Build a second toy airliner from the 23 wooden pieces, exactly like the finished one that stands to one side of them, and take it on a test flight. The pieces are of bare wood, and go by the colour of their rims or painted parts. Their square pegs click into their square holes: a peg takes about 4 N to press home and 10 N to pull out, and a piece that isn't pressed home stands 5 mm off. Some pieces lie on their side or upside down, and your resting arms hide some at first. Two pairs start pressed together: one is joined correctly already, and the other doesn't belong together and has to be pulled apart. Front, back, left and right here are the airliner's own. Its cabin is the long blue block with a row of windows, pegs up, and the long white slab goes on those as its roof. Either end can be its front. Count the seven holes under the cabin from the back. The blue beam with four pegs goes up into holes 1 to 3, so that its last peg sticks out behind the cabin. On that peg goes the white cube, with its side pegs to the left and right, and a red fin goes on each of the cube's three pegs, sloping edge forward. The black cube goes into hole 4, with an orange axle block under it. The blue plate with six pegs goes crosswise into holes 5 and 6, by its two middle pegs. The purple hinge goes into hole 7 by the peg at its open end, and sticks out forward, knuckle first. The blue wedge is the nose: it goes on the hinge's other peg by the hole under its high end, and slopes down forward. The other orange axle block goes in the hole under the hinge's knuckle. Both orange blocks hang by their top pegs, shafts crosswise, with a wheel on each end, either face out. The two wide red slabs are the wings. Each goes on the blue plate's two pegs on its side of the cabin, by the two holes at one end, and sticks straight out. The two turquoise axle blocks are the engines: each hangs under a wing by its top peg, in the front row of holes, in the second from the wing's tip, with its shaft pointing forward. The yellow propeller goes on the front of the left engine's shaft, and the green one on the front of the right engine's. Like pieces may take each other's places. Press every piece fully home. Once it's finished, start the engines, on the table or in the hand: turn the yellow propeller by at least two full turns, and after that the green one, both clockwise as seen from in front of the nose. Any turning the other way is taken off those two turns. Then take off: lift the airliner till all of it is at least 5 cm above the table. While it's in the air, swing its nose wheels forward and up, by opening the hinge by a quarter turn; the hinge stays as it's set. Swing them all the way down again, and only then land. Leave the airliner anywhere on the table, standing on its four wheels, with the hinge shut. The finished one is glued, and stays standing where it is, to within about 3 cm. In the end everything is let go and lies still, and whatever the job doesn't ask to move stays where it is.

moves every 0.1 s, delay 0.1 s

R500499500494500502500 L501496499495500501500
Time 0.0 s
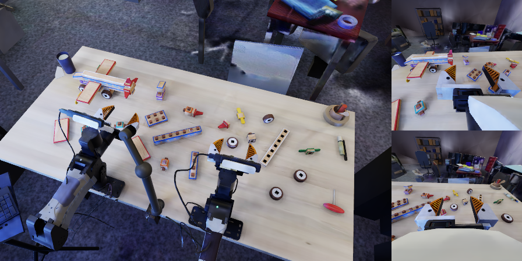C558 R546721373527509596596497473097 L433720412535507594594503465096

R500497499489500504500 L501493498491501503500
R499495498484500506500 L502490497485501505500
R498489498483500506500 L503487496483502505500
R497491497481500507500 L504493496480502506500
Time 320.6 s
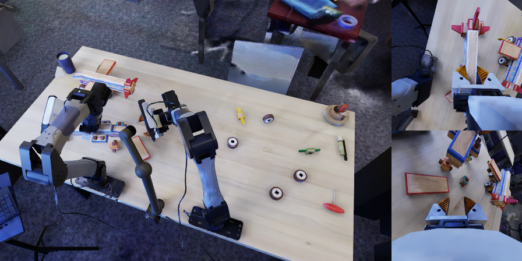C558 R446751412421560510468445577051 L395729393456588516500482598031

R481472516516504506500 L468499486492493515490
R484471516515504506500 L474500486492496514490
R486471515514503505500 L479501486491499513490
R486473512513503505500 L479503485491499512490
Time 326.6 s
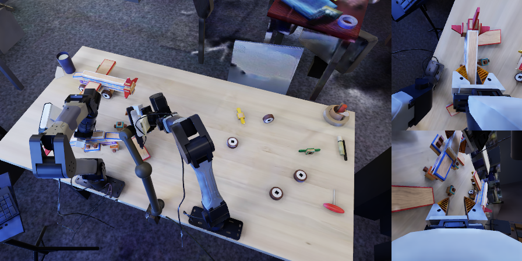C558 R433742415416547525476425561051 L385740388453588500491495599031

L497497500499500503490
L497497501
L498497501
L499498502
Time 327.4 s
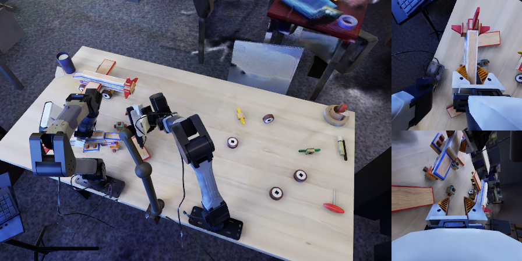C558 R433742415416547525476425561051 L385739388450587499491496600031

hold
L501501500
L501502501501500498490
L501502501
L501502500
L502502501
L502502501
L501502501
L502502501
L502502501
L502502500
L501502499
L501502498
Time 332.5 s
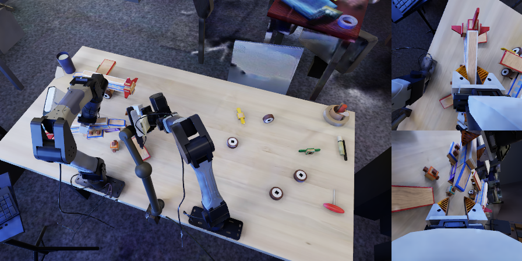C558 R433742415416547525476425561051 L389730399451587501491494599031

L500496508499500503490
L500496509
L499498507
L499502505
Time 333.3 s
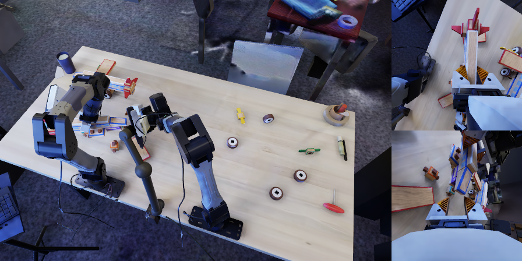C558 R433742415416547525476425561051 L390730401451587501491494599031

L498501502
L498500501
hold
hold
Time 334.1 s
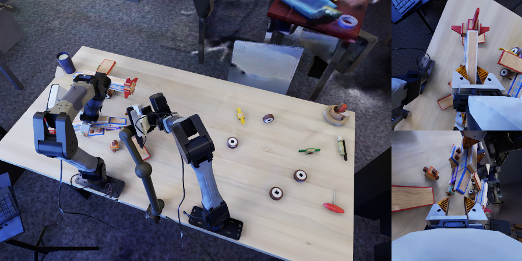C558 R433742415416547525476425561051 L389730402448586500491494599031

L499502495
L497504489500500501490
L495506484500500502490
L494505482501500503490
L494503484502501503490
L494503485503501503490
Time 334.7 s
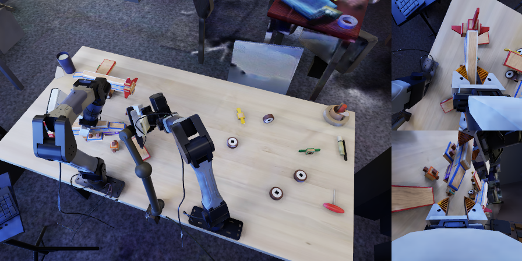C558 R433742415416547525476425561051 L388733397447585499491496600031

L494503486502501503490
L495503487502500503490
L496502490502500502490
L497501494
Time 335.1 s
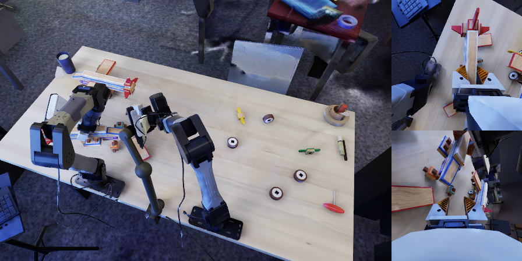C558 R433742415416547525476425561051 L387734392444583500492495600031

L497501494502500502490
L497501494
L496502491
L496502491
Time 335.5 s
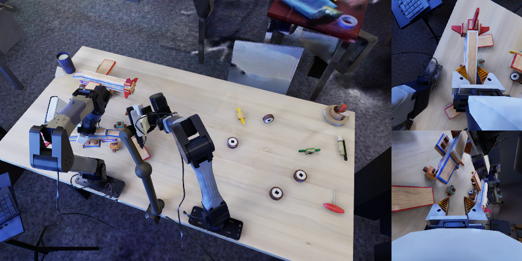C558 R433742415416547525476425561051 L386735391443582501493494600031

L496500494
L497500496
L498499498
L498500498
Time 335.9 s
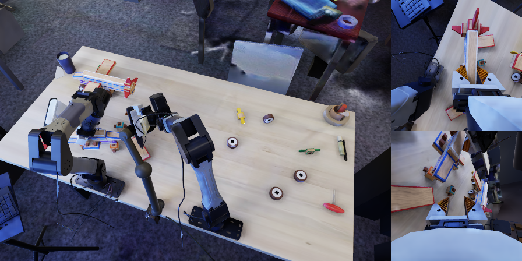C558 R433742415416547525476425561051 L386735389443582501493493600031

L498500498
L498500498
L498499498
hold
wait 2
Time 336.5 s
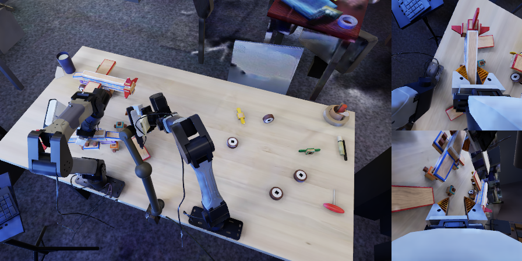C558 R433742415416547525476425561051 L386735389443582502493492599031

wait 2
L499503499498500501490
L498506499497500500490
L498507499496500500490
L499505500
L500503501
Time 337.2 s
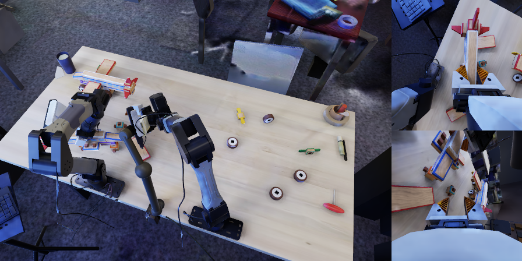C558 R433742415416547525476425561051 L385736388442582500493494600031

L500502501
L500502500
L500502500
hold
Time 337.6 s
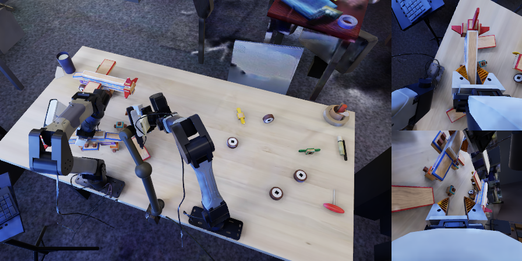C558 R433742415416547525476425561051 L385736388442582500493495600031

hold
hold
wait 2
L501502500501500497490
L501505500501500495490
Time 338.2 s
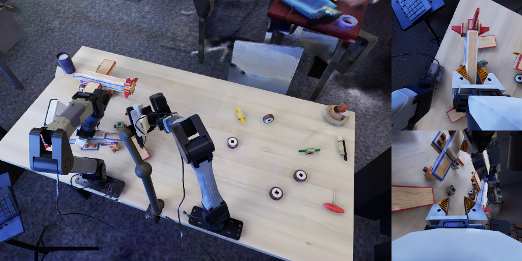C558 R433742415416547525476425561051 L385737388442582499493496600031

L502504500501500495490
L504504500501500495490
L506502501502501496490
L505502501502500496490
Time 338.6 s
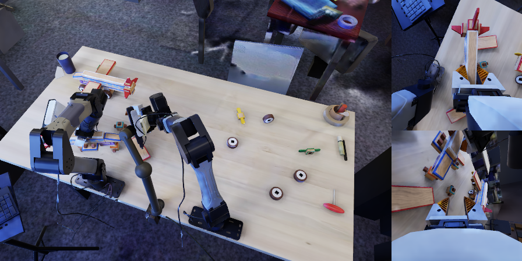C558 R433742415416547525476425561051 L384737388443582498492496600031

L505502500502500497490
L505502500501500497490
L504502500
L503501500
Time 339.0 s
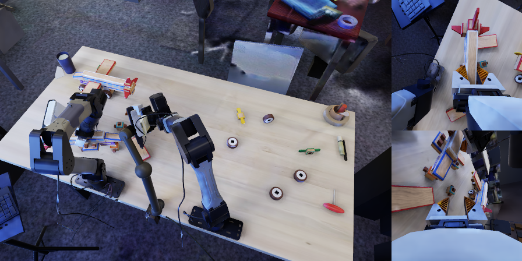C558 R433742415416547525476425561051 L385738388445583499492496600031

L502500500
hold
hold
hold
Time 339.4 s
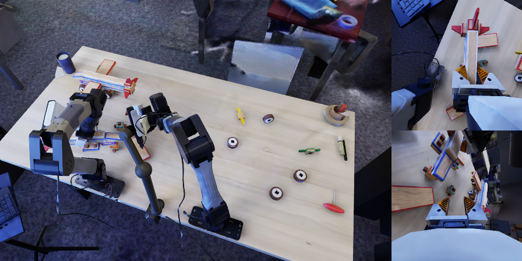C558 R433742415416547525476425561051 L385738388446584500492495600031

hold
L500503499498500500490
L500506499495500501490
L500508498493500501490
L499510497491500501490
L499511498496500499490
L499511500500500498490
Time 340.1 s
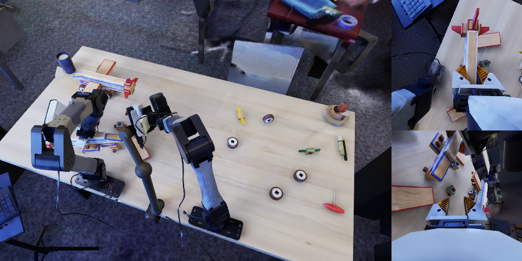C558 R433742415416547525476425561051 L385740388445584495492500600031

L500512500503501497490
L500510500503501497490
L499509499500501498490
L499509497497501499490
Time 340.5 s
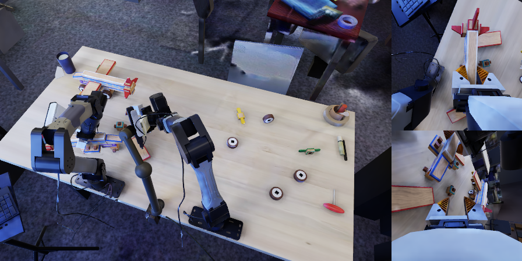C558 R433742415416547525476425561051 L385742388447585498493498600031

L498510496497500500490
L500500500500500500490
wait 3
L501502502500502500490
L501503505500504501490
L500505503498504501490
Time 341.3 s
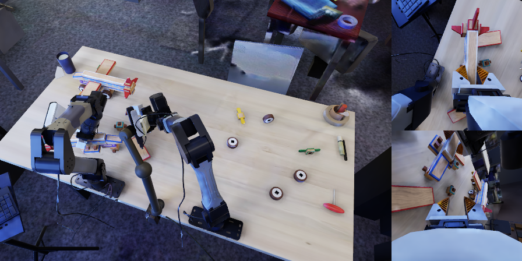C558 R433742415416547525476425561051 L385742388447585498494498600031

L498506500497503502490
L498507499498502502490
L497508497496502503490
L496510494495502503490
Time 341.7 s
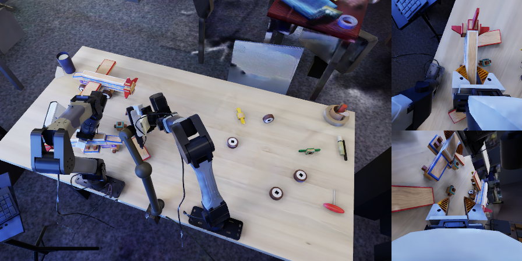C558 R433742415416547525476425561051 L385742388446584499496499600031

L496510494495501503490
L496512492494501503490
L495514490493501504490
L495514489493501504490
L500500500500500500490
hold
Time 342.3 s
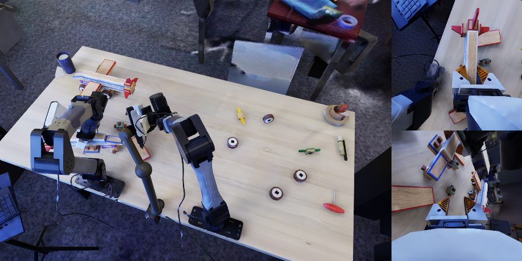C558 R433742415416547525476425561051 L385742388446584499497499600031

hold
hold
R510500499498502498527 L499490501500501501490
R520500498497504496526 L497479502501501502490
R530500496495506493514 L503468503502500500490
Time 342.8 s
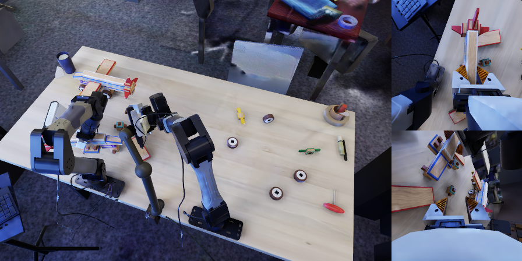C558 R434742415416548525475425562070 L385741388446584499497499600031

R539498495494508491500 L509459506503500497490
R545495496494510490500 L519461508504501493490
R547495496494511490500 L527468508504501488490
R547500494493511489500 L531482508503503486490
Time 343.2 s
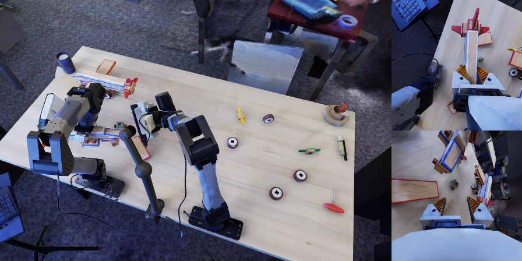C558 R443742415421555527475430567077 L388731391449586503498495600031

R548505492492511488500 L531490510503504486490
R549507491492511488500 L523496508502503490490
R549507491492511488500 L515497506501501493490
R549506490492511488500 L508497505501500496490
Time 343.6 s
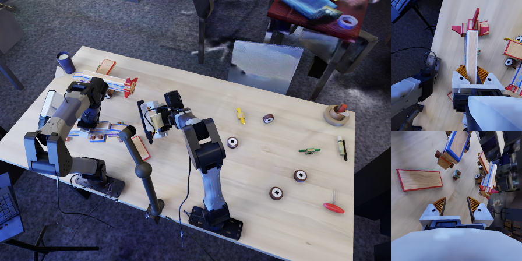C558 R455742414428563530476437574077 L395728393458591507501493600031

R549506490492511488500 L506496504501500497490
R549506488492511488500 L505495505
R549507487491511488500 L504495505
R549507486491511488500 L503496505
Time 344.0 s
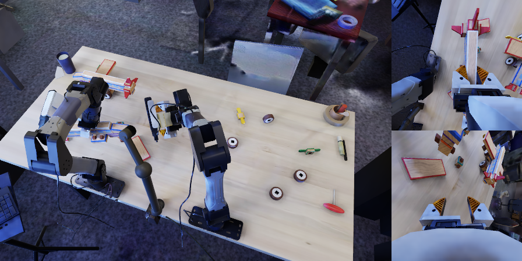C558 R468743414437571533479444580077 L396728394460592507501493600031

R549507485491511488500 L502498503
R549506484491510488500
R549506483490510488500
R549505482490510488500
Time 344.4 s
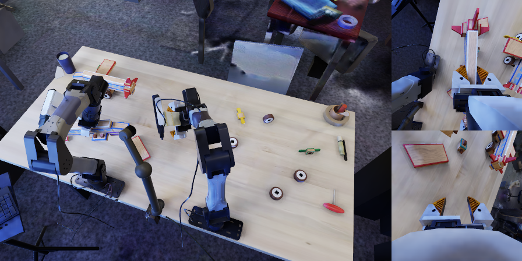C558 R481744413447578533483452586077 L397727394461592507501492600031

R548504483490510488500
R547500483491509488500
R546497485492509488500
R546494485492509488500
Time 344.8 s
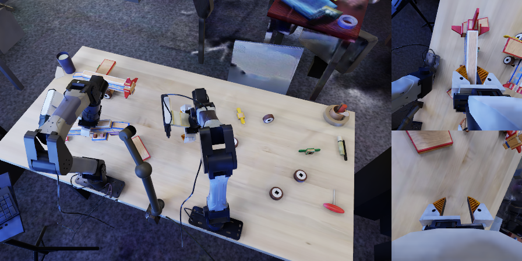C558 R494748409458586529487463592077 L397727395461592508501492600031

R546493485492509488500
R547493484492509489500
R547494482491509489500
R547495481490508489500
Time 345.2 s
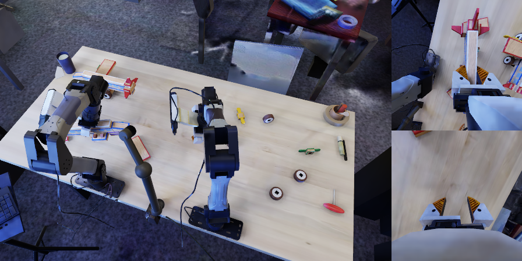C558 R507748407468591525493471596077 L397727395461592508501492600031

R546494481490508488500
R545495480489507488500
R545499477488507488500
R545502476487507489500
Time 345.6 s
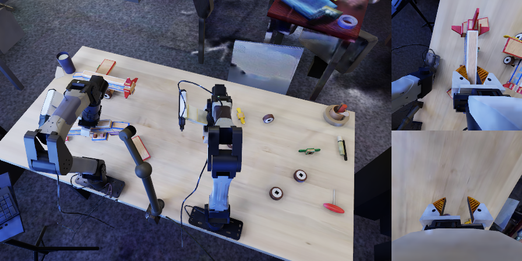C558 R520745406477595523500477597077 L397727395461592508501492600031

R545505474486507489500
R545507475485507489500
R544508475485507489500
R532506478487505491500
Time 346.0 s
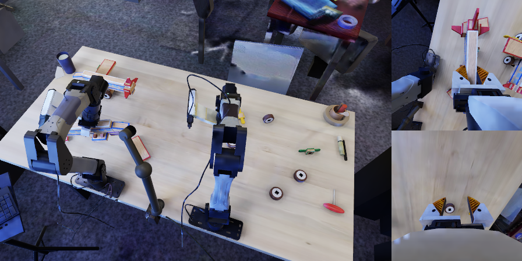C558 R532746403487598516506484599077 L397727395461592508501492600031

R529507478488504492500
R526507479488503493500
R527508480489503493500
R523506482490502494500
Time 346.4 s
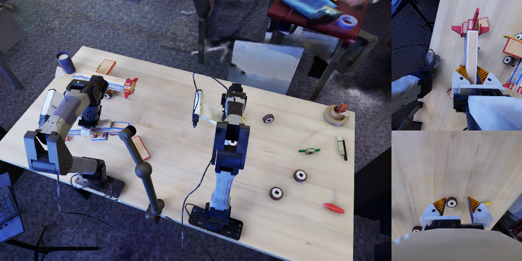C558 R540747401493599510511490599077 L397727395461592508501492600031

R517508482491501495500
R513508484492501495500
R512510485492501496500
R513511485492501496500
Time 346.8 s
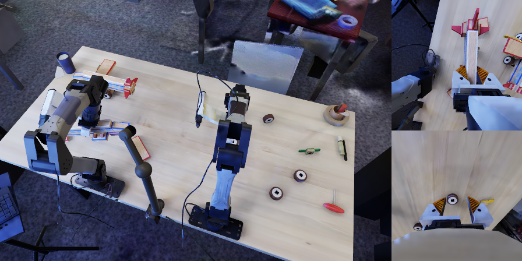C558 R544749400496600507512493599077 L397727395461592508501492600031

R513511485493501496500
R513510486493501496500
R512510486494501496500
R510510485493501497500
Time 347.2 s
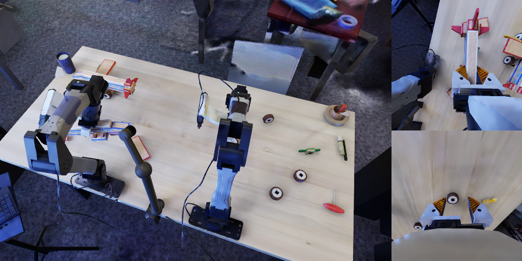C558 R546751399498600505513495599077 L397727395461592508501492600031

R508509485494501497500
R506507484494500498500
R505507484494500498500
R504507483493500498500
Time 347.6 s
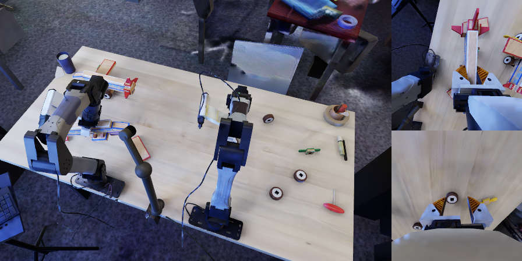C558 R547752400499600506513494599077 L397727395461592508501492600031

R504507483493500498500
R504505485494500498500
R502504487495500499500
R501502491496500500500
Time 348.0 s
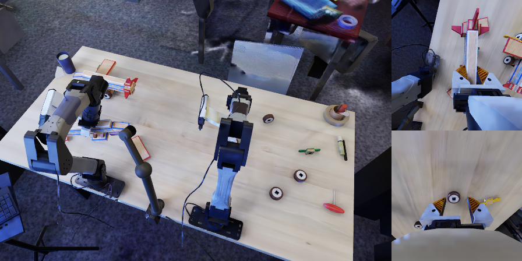C558 R548753397500600503513497599077 L397727395461592508501492600031

R500501495
hold
hold
R500499502
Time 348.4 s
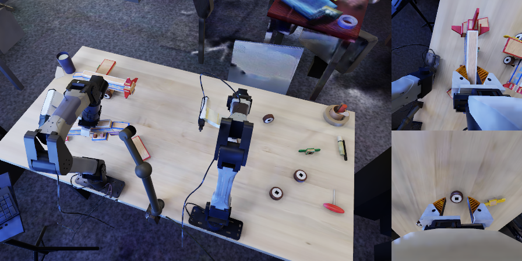C558 R549753395500600499513501599077 L397727395461592508501492600031

R500499502
R500499502
R500499503
R500498503
R500498502
R500498503
R500498503
R500498503
R500499502
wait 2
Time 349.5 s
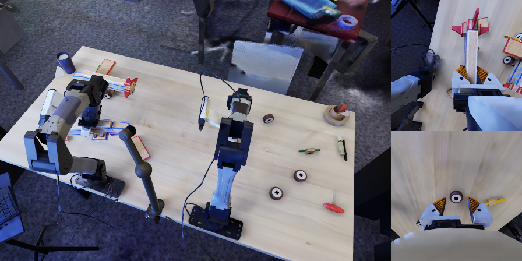C558 R549753396500600500513500599077 L397727395461592508501492600031

hold
R500504500
R501508499
R501511499
R501513499
R499515498
R499516497
R499516498
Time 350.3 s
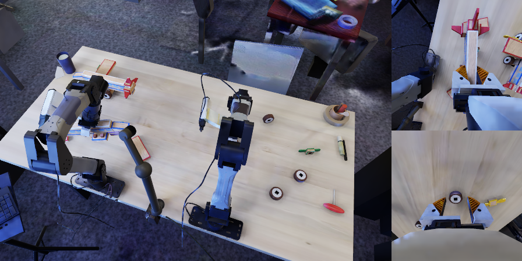C558 R549755396501600500513500599077 L397727395461592508501492600031

R499513498
R499510498
R498507497
R498506497
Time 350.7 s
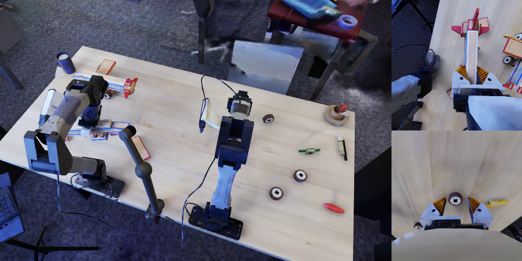C558 R550757396501600500513500599077 L397727395461592508501492600031

R498506496
R498506496
R498505497
R499502499
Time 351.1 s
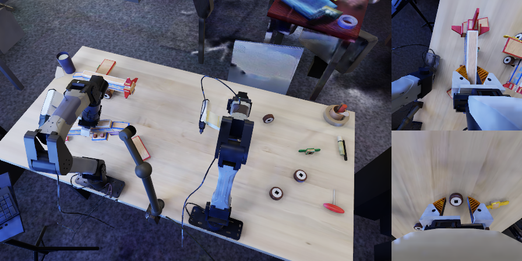C558 R549759395500600499513500599077 L397727395461592508501492600031

hold
hold
hold
hold
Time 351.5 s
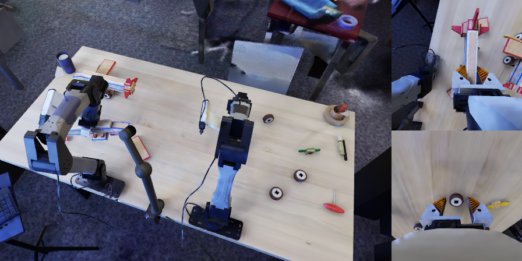C558 R549759396501600500513500599077 L397727395461592508501492600031

hold
R499500499500500500460
R499500499500500500460
R499499500500500500460
R499499500500500500460
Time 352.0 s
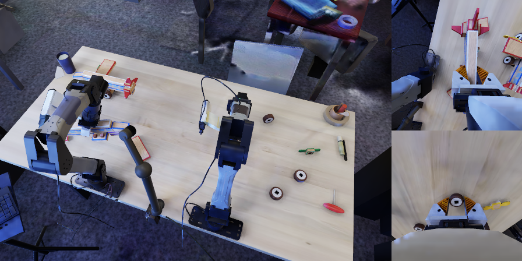C558 R549759395500600500513500599051 L397727395461592508501492600031

R499499500500500500460
R499499500500500500460
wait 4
R500488499 L502488510504500499490
R499476499 L505476521508500498490
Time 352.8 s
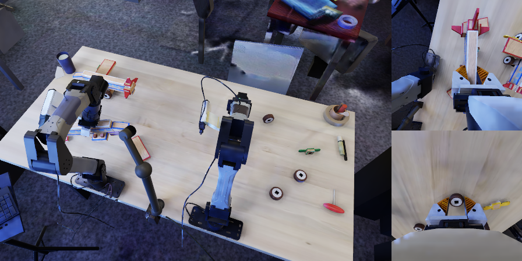C558 R549759395500600500513500599051 L397727395461592508501492600031

R493460489498503503490 L508462531512502496490
R488445482497507504490 L510455534514503495490
R480436476499512505490 L511452531514507493490
R473433472499516506490 L513451528514510491490
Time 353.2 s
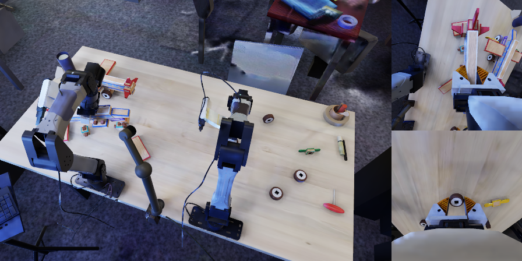C558 R548751392498600497516504599051 L399714405464591522502477597031

R465435476501519505490 L516454523513515489490
R459437483504520504490 L518457522513518489490
R458445492506518503490 L519467518512519490490
R461452497508516503490 L521474516511520491490
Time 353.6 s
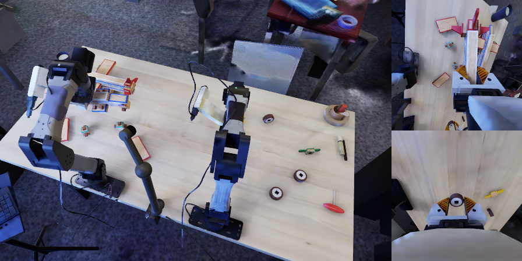C558 R538733387495600500531501595051 L402699412475589538510463592031

R467458501509515502490 L521477515511519491490
R468462503510513502490 L522475518514519491490
R467461506512512502490 L524472520517520491490
R471462508512510502490 L524473521517519492490
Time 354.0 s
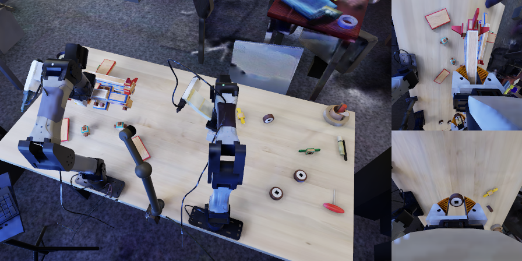C558 R527722386493599508541496591051 L406695413486589544522459589031

R470462509514509503490 L526473524518520492490
R469462510514509504490 L528473527519521491490
R474468509513507503490 L525474527519519492490
R472466510514507504490 L529474529521521491490
